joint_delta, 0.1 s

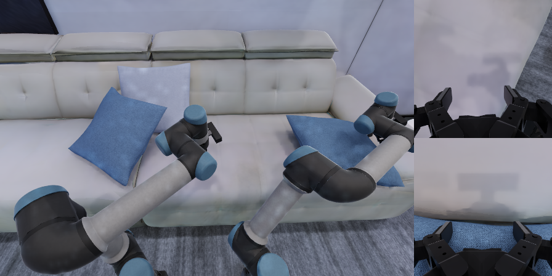R joints -237 -55 50 -106 -101 30, 515 -885 121, 3 -39 -92, -100 -3 -2, 85. L joints -231 -101 96 -95 -84 16, 409 2 159, 20 -7 -98, -90 -41 -15, 75. Camera -200 0 850, 73 -2 -69, -3 -100 0

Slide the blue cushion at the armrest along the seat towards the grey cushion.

R508470555482499535500 L497523484480502518500
